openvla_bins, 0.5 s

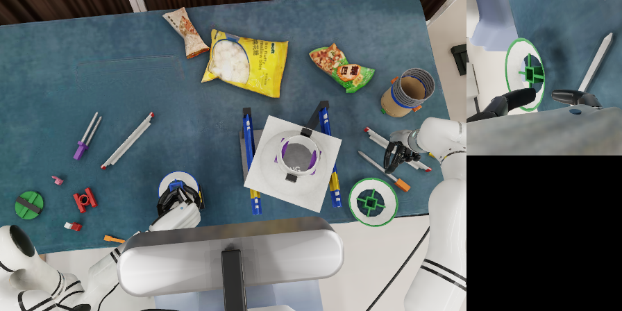R 413 40 1073, -39 78 49, 20 -45 87, 19, tips 2 101 116, -13 120 146, -18 69 92, -34 75 80, -50 77 69. L -130 79 917, -16 -58 80, 98 -20 5, 29, tips -1 97 119, 17 124 146, 20 69 88, 37 74 78, 53 78 69. Camera 1119, 0 -23 -97

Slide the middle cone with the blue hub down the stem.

128 128 128 128 128 128 41 128 128 128 128 128 128 128 128 128 128 128 128 128 128 128 131 129 129 128 128 129 0 128 128 128 128 128 128 128 128 128 128 128 128 128 128 128
